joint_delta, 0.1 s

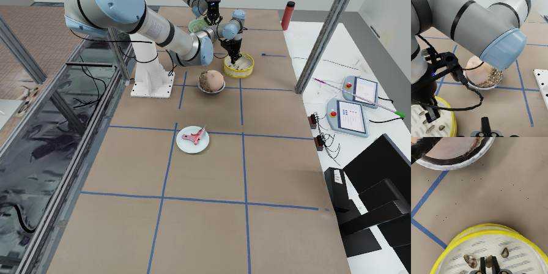R joints 31 -7 36 -79 112 209, 540 162 93, 0 0 -100, -62 79 0, 13. L joints -48 -96 -111 -155 -134 -4, 391 245 269, 5 -71 -71, -100 -7 0, 0. Camera 422 -1139 995, -3 58 -82, 100 6 0

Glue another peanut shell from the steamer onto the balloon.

R521430704357514377487
